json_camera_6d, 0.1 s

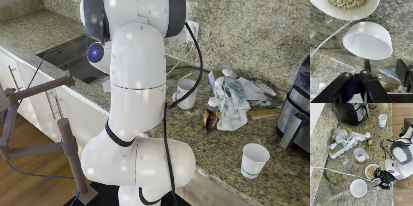R -120 -131 1219, 23 12 97, -97 13 21, 41. Camera 816, 0 -78 -63
{"arm": {"position": [-0.120, -0.131, 1.219], "rotation": [0.100, 0.984, -0.147, -0.968, 0.130, 0.215], "gripper": 0.041}}

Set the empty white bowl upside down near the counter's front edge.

{"arm": {"position": [-0.140, -0.130, 1.253], "rotation": [0.144, 0.985, -0.100, -0.971, 0.160, 0.176], "gripper": 0.040}}
